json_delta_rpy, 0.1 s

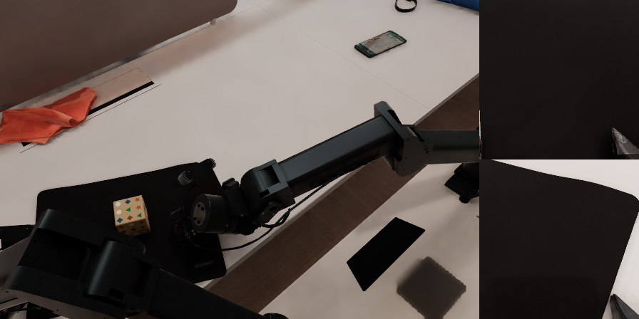R 338 234 16, 79 9 -61, 2 -99 -13, 87. L 420 517 13, 60 -53 -60, -62 -78 7, 87. Camera -59 442 704, 49 -41 -77, -64 -77 0

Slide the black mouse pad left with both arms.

{"right": {"position": {"x": 1.7, "y": 0.6, "z": -0.8}, "rotation": {"roll": -0.4, "pitch": 0.0, "yaw": -0.2}}, "left": {"position": {"x": 0.3, "y": 3.1, "z": -0.2}, "rotation": {"roll": 0.2, "pitch": 0.0, "yaw": 0.2}}}
